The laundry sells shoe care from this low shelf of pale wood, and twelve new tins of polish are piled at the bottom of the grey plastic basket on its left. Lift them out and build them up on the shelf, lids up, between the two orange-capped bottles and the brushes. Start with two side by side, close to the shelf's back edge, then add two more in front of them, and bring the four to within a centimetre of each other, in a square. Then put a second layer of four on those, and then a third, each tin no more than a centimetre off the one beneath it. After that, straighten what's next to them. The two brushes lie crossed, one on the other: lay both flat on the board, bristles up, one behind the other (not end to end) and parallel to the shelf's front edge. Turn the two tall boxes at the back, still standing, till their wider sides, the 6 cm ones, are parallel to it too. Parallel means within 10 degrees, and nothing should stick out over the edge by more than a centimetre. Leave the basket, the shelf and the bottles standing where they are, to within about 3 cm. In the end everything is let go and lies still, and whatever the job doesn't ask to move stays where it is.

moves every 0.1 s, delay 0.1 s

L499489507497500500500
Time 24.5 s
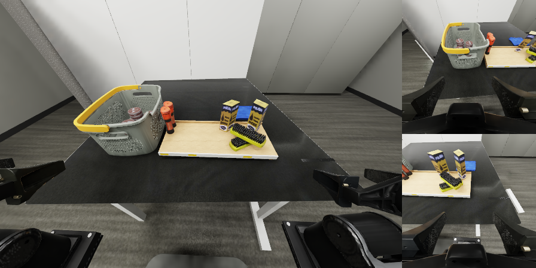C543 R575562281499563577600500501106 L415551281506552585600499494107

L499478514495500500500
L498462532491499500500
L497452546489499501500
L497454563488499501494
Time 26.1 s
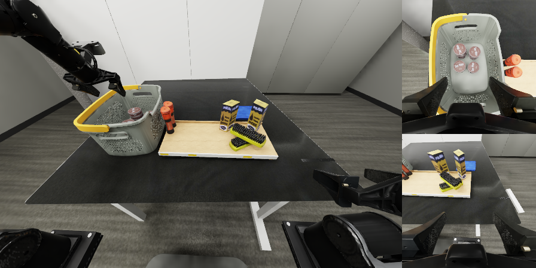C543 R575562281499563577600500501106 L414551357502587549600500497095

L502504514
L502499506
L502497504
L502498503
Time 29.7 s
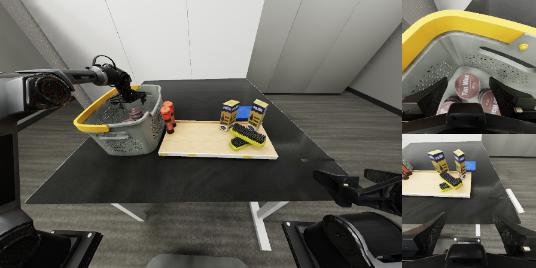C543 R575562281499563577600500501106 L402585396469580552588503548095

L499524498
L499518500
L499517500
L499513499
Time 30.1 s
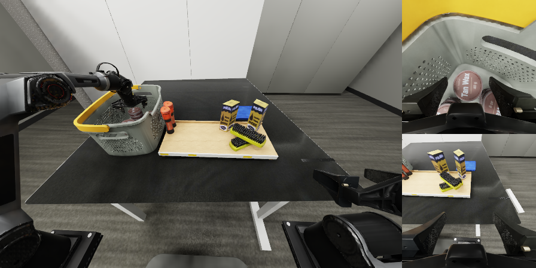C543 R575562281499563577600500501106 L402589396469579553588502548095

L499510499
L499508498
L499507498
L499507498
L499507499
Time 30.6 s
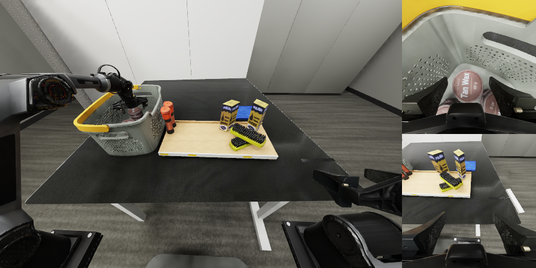C543 R575562281499563577600500501106 L402590396469579553588502548095

L499505499
L498504499
L499503499
hold
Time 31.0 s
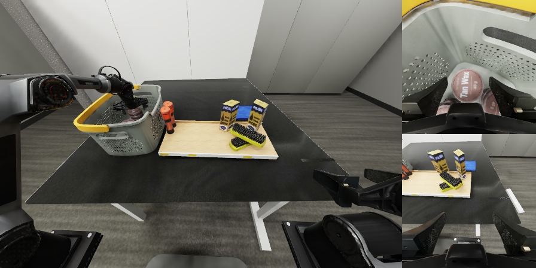C543 R575562281499563577600500501106 L402592396470579552588502548095

hold
hold
hold
L500499500500500500460
L500499500500500500460
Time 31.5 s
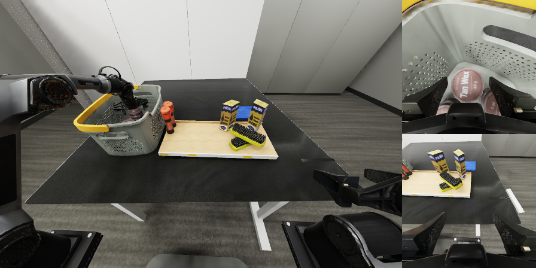C543 R575562281499563577600500501106 L402592396470580552588502548081

L500500500500500500460
L500500500500500500460
L500499500500500500460
L500500500500500500460
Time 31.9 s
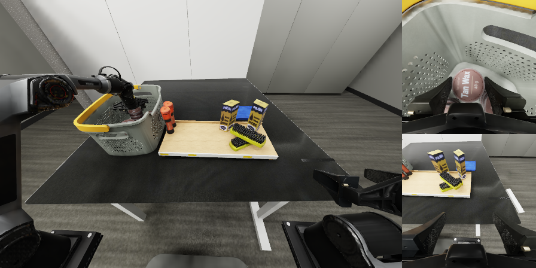C543 R575562281499563577600500501106 L402592396470580552588502548072

L500486500
L500473500
L504451499500504500490
L510429499501507499490
L523416496502513499490
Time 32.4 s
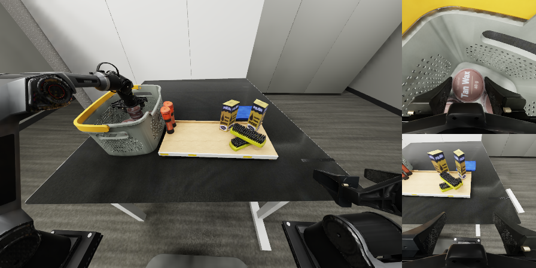C543 R575562281499563577600500501106 L403584395470581551589504545072

L535414493503518499490
L551428487502522499490
L566442483501525498490
L576458480501525498490
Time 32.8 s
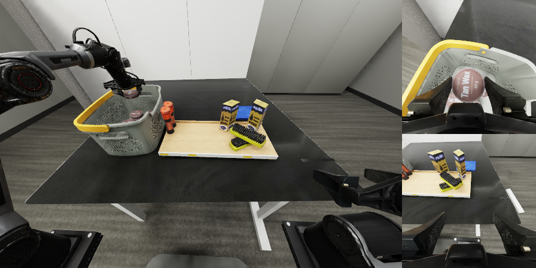C543 R575562281499563577600500501106 L412564393480580556596503529072

L581469478501525498490
L582478477502524499490
L582486475501523499490
L582491475501523499490
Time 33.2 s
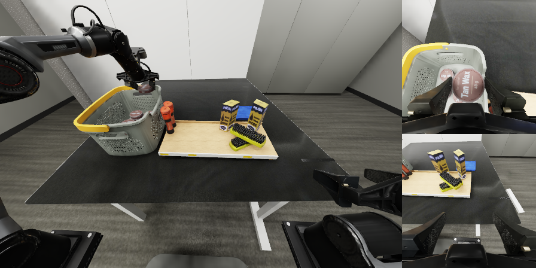C543 R575562281499563577600500501106 L437556386496581559600503503072

L582491477502523498490
L583489477502524497490
L582488477502524497490
L583490477502523497490
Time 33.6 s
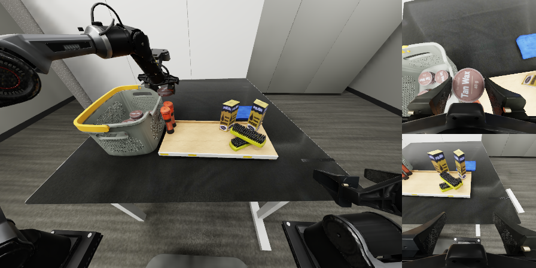C543 R575562281499563577600500501106 L465556378513581557597503475072

L583495477502522498490
L581506476501523498490
L579514476500524499490
L571529478500525498490
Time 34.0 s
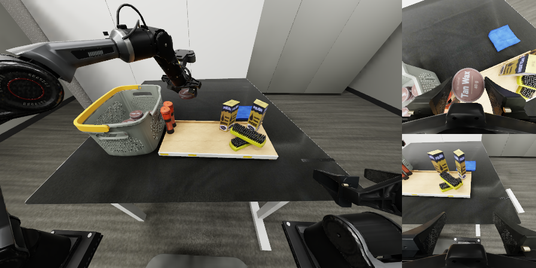C543 R575562281499563577600500501106 L490559370527581552587502452072

L566538481501525498490
L551551486501522497490
L539562489501519497490
L524560493500513498490
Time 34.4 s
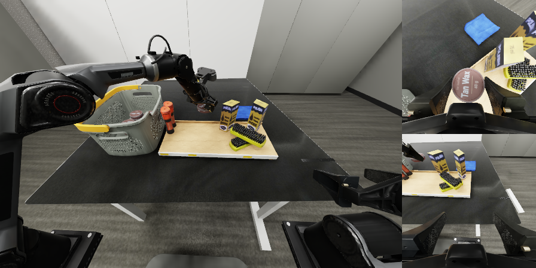C543 R575562281499563577600500501106 L506576365539581543573501431072

L515553497501508497490
L509535499501504497490
L507521501502501497490
L505511502502500497490
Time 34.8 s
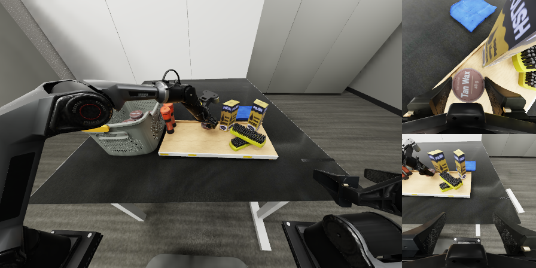C543 R575562281499563577600500501106 L508593363542582539567501426072

L504507502502500497490
L504504502501500497490
L504503501
L504500501
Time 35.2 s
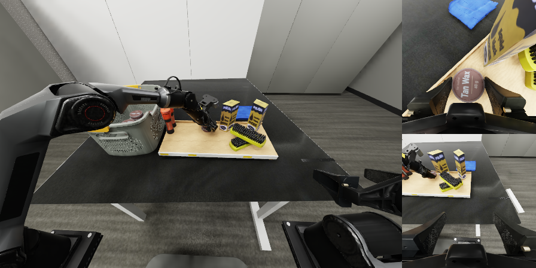C543 R575562281499563577600500501106 L508596363543581540567501426072

L504497501
L503496501
L503495501
L503495501
L503495501
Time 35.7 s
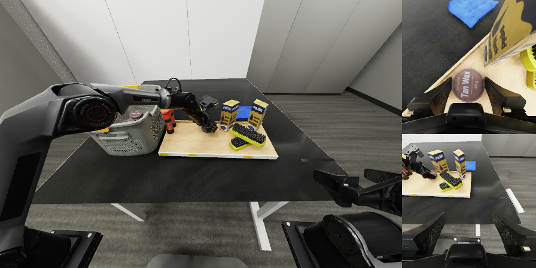C543 R575562281499563577600500501106 L508597363543581540568501426072

L503496501
L502496501
L501497501
L501497501
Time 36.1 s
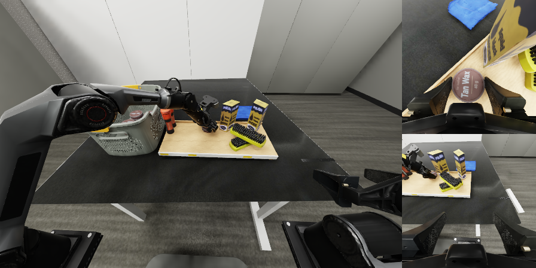C543 R575562281499563577600500501106 L509596363544580540568500426072

L501498501
L500498501
L500498501
L500498501
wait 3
L501501500
L501504500
L501503500501500500514
L500503500500500500513
L500504499500500501511
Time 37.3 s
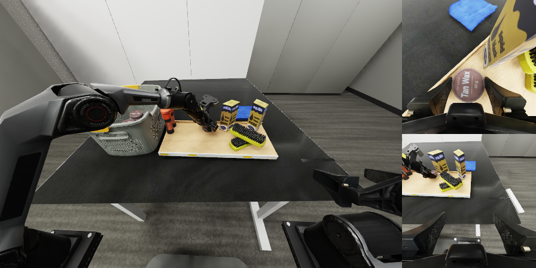C543 R575562281499563577600500501106 L509596364545579542568500427083

L499505497
L499505497
L499505497
L499492497
L499479497
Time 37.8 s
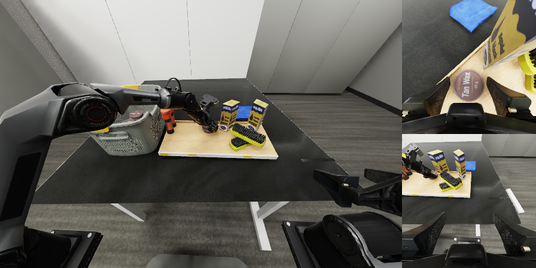C543 R575562281499563577600500501106 L509596364544579542568500427083

L498455498
L499433499
L492420502500499500500
L484418504
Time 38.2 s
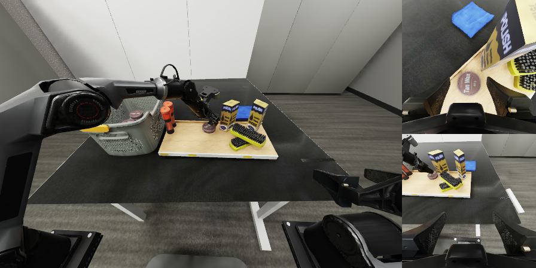C543 R575562281499563577600500501106 L509579364544580541568500427083

L468426508500496499500
L456435512501495499500
L441449519501493499500
L434459521501494499500
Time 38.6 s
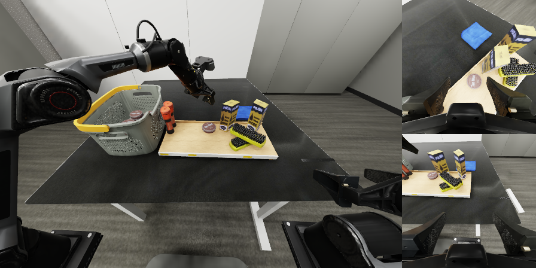C543 R575562281499563577600500501106 L498557369543578545572501430083

L429473522501495499505
L427483522500495499505
L427493522500496499500
L427500521499496499500
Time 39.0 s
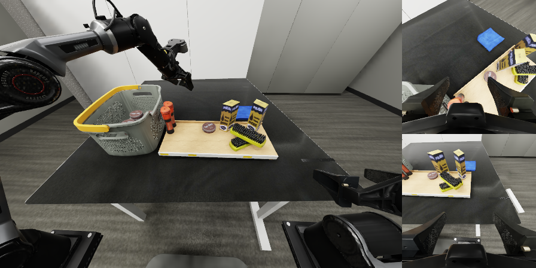C543 R575562281499563577600500501106 L474549378541576550577501436087

L427502521500496498500
L427501521501497497500
L428500521502497497505
L429499521503497497505
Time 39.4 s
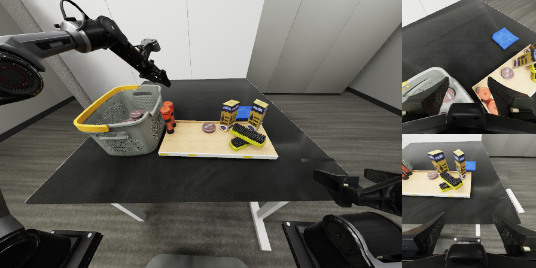C543 R575562281499563577600500501106 L448549387539574554581501441089

L434514520500497498500
L439529520497497500500
L460554513492497503500
L480572506489498505500
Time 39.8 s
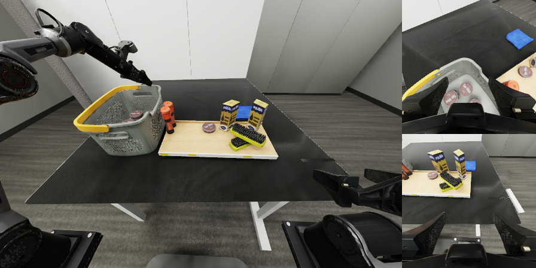C543 R575562281499563577600500501106 L426555394536574557584500446092

L496580500486499507500
L500583499484499510500
L501571498485500509500
L501556497487500507500
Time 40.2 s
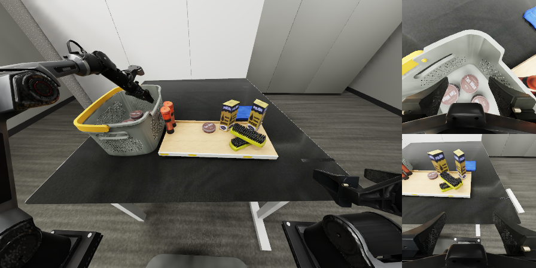C543 R575562281499563577600500501106 L425580393528585544585500447092

L500531498492500504500
L500513498496500502500
L501504499
L501501499
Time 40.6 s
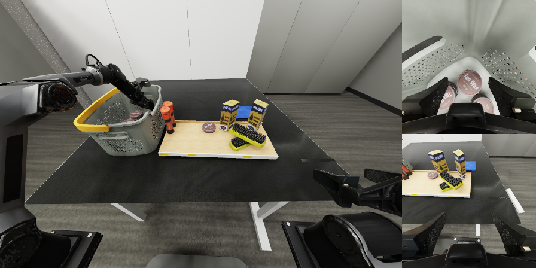C543 R575562281499563577600500501106 L425587393525588540585499447092

L502501499
L502502498
L502503498
L501503498
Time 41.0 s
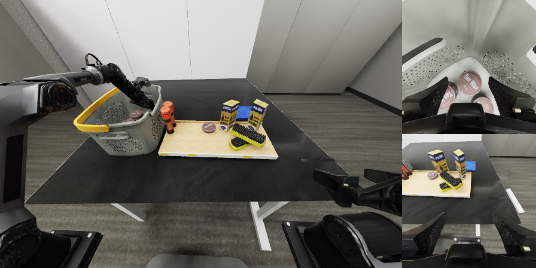C543 R575562281499563577600500501106 L425587393525588539585499447092

L500503499
hold
hold
hold
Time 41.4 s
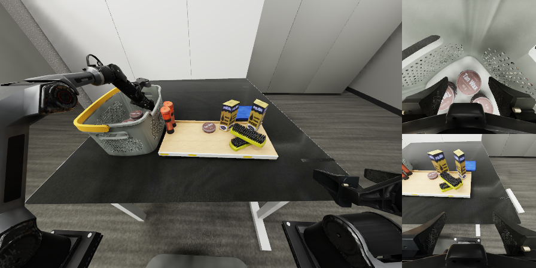C543 R575562281499563577600500501106 L425587393525589539585499447092

hold
L499510498
L499520497
L499525497
L500523499
L500516501
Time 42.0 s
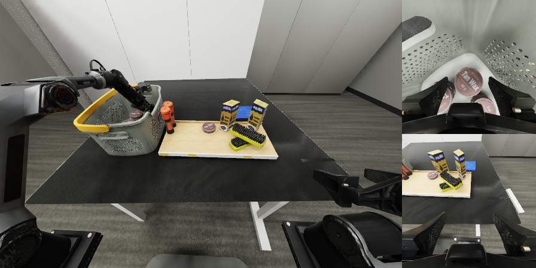C543 R575562281499563577600500501106 L425594391524589538585500447092

L501512501
L501508500
L501505500
L501504500
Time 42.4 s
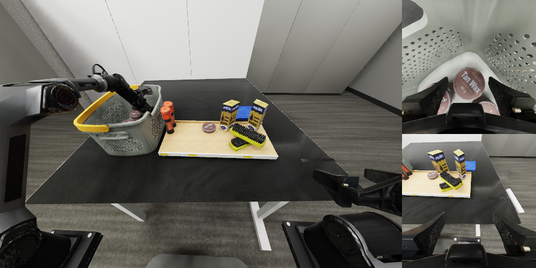C543 R575562281499563577600500501106 L425596392524589538585500447092

L501503500
L501503500
L501503500
L501503499
L500502499
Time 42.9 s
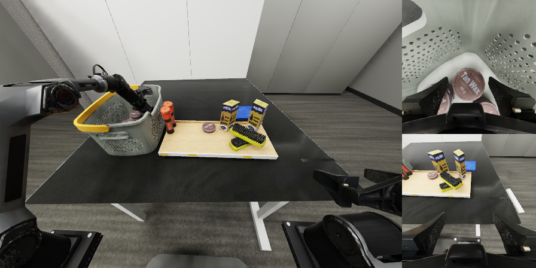C543 R575562281499563577600500501106 L425596392525589539585499447092

hold
hold
hold
L499500500500500500460
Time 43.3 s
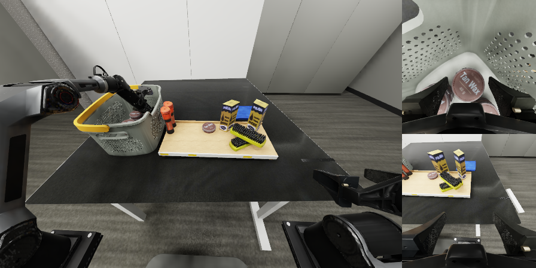C543 R575562281499563577600500501106 L425597392525589539585499447092

L499500500500500500460
L499500500500500500460
L500499500500500500460
L500499500500500500460
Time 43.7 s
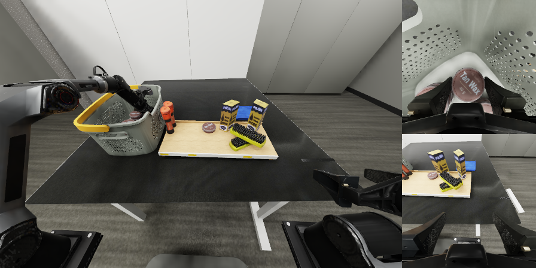C543 R575562281499563577600500501106 L425597392525589539585499447071

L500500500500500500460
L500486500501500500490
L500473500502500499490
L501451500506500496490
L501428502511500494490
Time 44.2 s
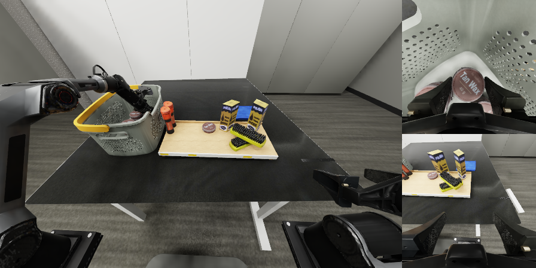C543 R575562281499563577600500501106 L426595391526589538585498447072

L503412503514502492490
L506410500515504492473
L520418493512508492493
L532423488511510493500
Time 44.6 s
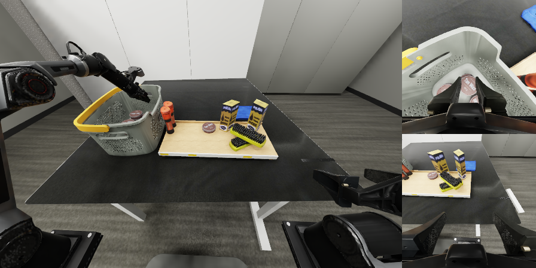C543 R575562281499563577600500501106 L426568392534579550583499445030

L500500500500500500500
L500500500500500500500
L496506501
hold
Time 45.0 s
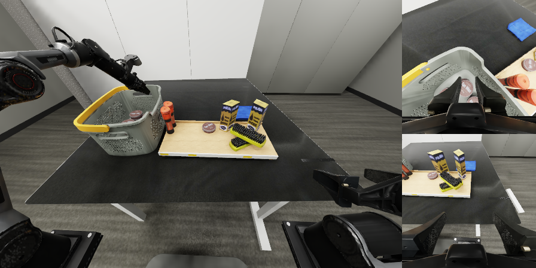C543 R575562281499563577600500501106 L429563391538577551582498443030

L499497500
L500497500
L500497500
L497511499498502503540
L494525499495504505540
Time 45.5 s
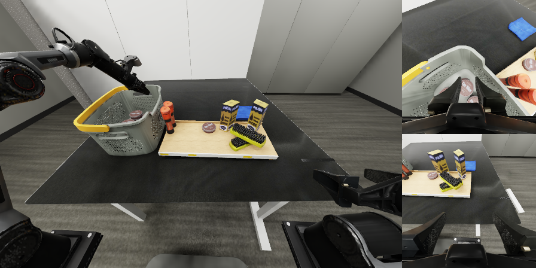C543 R575562281499563577600500501106 L429563391538577551582498443044

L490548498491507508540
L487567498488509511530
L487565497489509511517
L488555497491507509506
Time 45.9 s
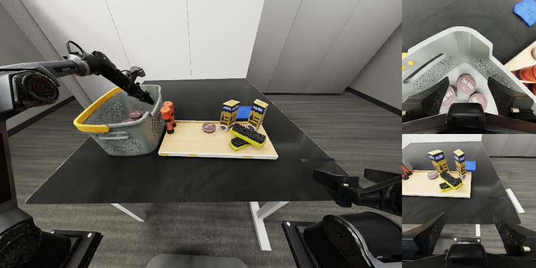C543 R575562281499563577600500501106 L426580390534585539577498436093

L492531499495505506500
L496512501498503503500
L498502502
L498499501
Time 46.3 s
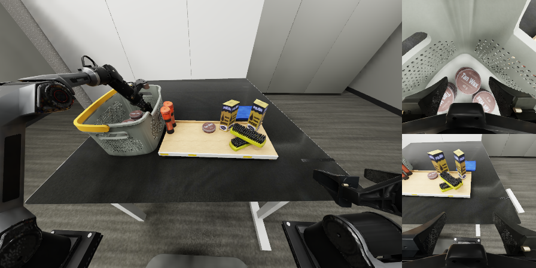C543 R575562281499563577600500501106 L425587389532588534575498433093

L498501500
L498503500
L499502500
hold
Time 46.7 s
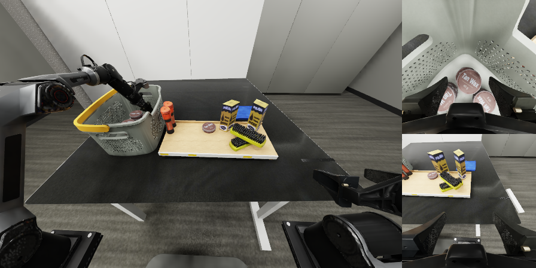C543 R575562281499563577600500501106 L425587390532588534574499433093

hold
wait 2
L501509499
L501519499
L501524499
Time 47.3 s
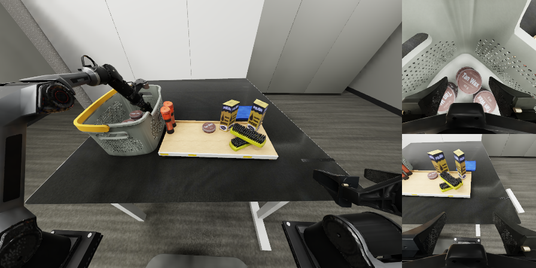C543 R575562281499563577600500501106 L424589389532589533574499432093

L501525500
L501519500
L502514501
L502508501
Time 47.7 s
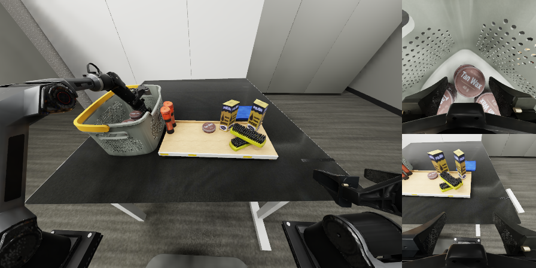C543 R575562281499563577600500501106 L424596389531589533573500432093

L502504501
L502503500
L502503500
L502502500
